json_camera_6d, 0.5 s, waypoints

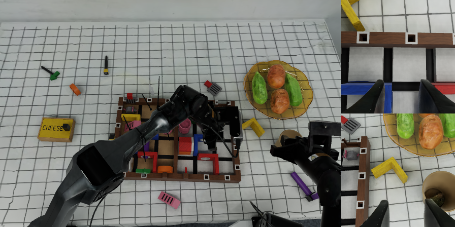R 302 67 665, 3 -29 96, 100 7 -1, 28. L 147 62 795, 45 42 79, -3 89 -45, 27. Camera 866, 2 -42 -91
{"right": {"position": [0.302, 0.067, 0.665], "rotation": [0.060, -0.954, -0.293, 0.998, 0.065, -0.007], "gripper": 0.028}, "left": {"position": [0.147, 0.062, 0.795], "rotation": [0.891, -0.182, -0.417, -0.031, 0.890, -0.455], "gripper": 0.027}}

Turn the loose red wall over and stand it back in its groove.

{"right": {"position": [0.301, 0.067, 0.665], "rotation": [0.060, -0.954, -0.292, 0.998, 0.065, -0.007], "gripper": 0.028}, "left": {"position": [0.113, 0.123, 0.809], "rotation": [0.964, -0.085, -0.253, -0.031, 0.906, -0.423], "gripper": 0.026}}
